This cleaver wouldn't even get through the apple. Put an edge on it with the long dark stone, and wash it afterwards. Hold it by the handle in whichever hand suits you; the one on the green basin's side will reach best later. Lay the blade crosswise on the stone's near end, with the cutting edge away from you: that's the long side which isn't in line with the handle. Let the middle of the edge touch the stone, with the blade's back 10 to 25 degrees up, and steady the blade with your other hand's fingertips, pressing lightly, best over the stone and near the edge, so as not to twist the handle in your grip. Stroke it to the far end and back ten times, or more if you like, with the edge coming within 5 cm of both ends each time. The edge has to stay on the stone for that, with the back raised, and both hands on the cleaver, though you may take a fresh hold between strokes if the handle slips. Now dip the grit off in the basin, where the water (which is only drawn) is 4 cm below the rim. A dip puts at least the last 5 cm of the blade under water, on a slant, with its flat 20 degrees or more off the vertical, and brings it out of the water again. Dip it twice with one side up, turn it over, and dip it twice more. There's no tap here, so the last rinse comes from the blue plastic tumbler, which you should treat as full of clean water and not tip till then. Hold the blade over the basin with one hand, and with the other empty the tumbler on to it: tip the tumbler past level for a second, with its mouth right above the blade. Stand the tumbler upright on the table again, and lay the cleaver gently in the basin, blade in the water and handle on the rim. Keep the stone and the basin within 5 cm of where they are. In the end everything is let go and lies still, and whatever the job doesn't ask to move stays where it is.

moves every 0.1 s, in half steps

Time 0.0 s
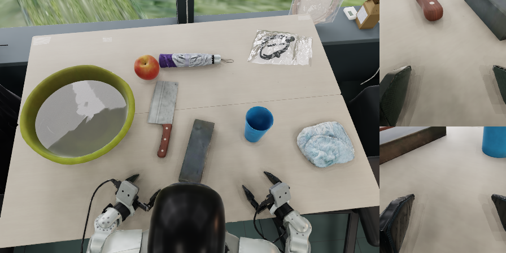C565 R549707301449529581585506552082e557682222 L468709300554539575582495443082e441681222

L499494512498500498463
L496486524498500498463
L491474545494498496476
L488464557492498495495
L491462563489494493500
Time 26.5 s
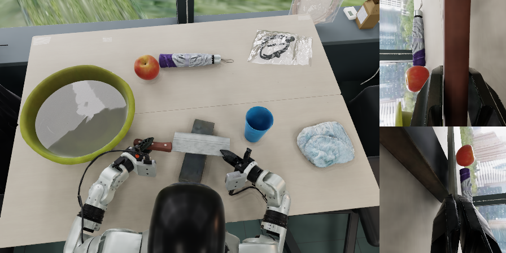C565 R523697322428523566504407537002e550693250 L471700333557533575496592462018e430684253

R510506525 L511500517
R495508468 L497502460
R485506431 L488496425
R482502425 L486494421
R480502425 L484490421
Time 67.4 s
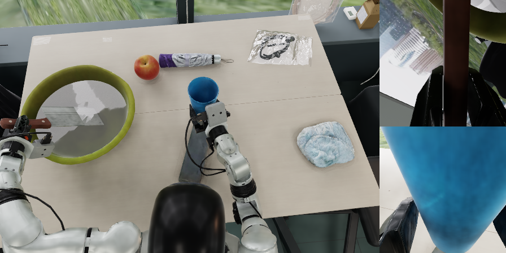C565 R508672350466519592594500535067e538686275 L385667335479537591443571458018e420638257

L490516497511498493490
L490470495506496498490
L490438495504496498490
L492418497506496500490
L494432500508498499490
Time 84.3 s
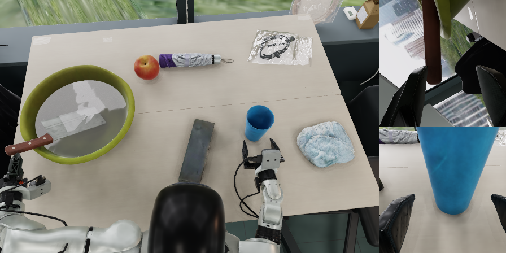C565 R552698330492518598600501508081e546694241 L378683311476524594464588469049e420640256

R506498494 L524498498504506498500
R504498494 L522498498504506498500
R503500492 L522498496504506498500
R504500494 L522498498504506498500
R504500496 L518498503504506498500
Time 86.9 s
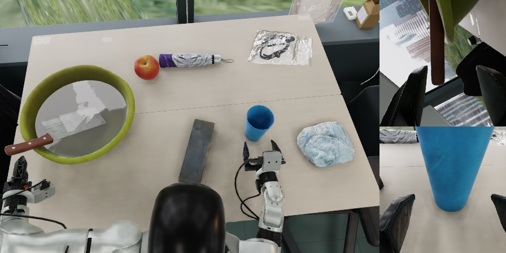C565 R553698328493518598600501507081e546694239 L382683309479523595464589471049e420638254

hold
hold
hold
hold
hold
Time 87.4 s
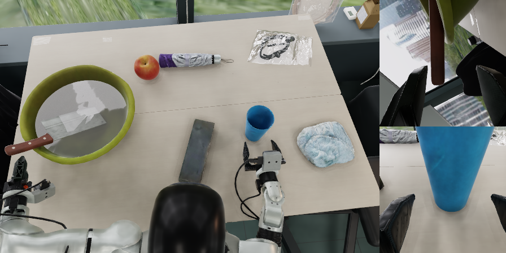C565 R553698328493518598600501507081e546694239 L382683309479523595464589471049e420638254

hold
hold
hold
hold
hold
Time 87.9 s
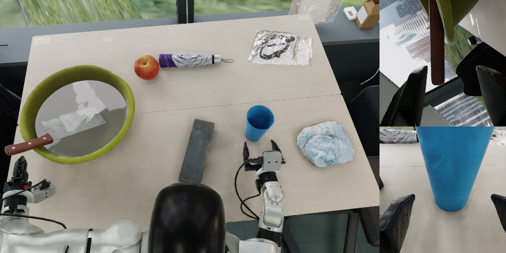C565 R553698328493518598600501507081e546694239 L382683309479523595464589471049e420638254

done
